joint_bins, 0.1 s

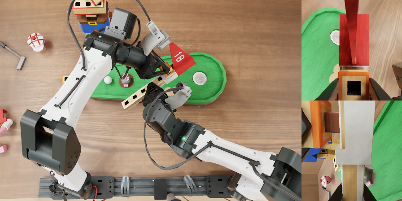R joints 56 85 40 12 35 89, 298 21 155, 86 25 -43, -29 -45 -84, 16. L joints -22 105 89 -51 45 23, 343 -13 202, 0 -76 -65, -81 -38 45, 31. Camera 32 22 907, 28 1 -96, -1 -100 -1

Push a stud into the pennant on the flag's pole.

128 128 128 128 128 128 0 128 128 128 128 128 128 49
